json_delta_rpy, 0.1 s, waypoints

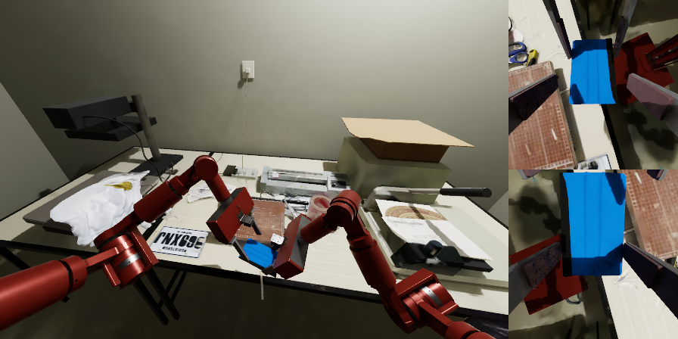R 432 -52 130, 19 45 -88, 92 -40 -1, 81. L 459 10 172, -20 -43 -88, -91 42 0, 93. Base. Camera 107 1 679, 85 0 -53, 0 -100 0

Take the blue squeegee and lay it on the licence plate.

{"right": {"position": {"x": -0.2, "y": 0.3, "z": -0.7}, "rotation": {"roll": -0.1, "pitch": 0.1, "yaw": 0.2}, "grip": 0.44}, "left": {"position": {"x": 0.0, "y": 0.0, "z": -4.5}, "rotation": {"roll": -0.3, "pitch": 0.3, "yaw": 0.8}, "grip": 1.00}}
